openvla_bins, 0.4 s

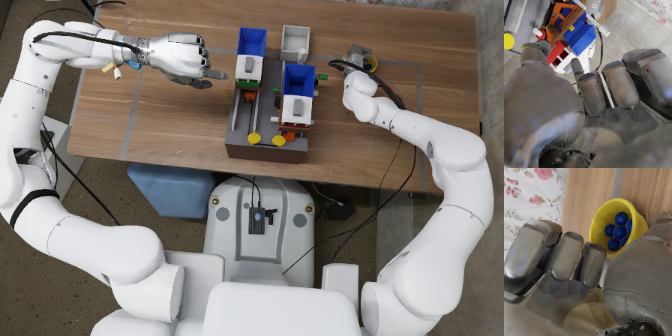R 397 -362 1088, 81 -21 55, 34 93 -16, 92, tips -76 -109 235, -74 -220 235, -29 -143 139, -8 -144 134, 11 -149 126. L -86 -214 738, 47 -11 87, 85 -21 -49, 35, tips -66 144 221, -65 190 222, -33 153 124, -12 156 120, 8 161 112. Camera 1037, 0 -20 -98

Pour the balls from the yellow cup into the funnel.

134 126 133 127 128 128 253 128 128 128 128 128 128 128 128 128 128 128 128 128 128 128 128 128 128 128 128 128 102 128 128 128 128 128 128 128 128 128 128 128 128 128 128 128
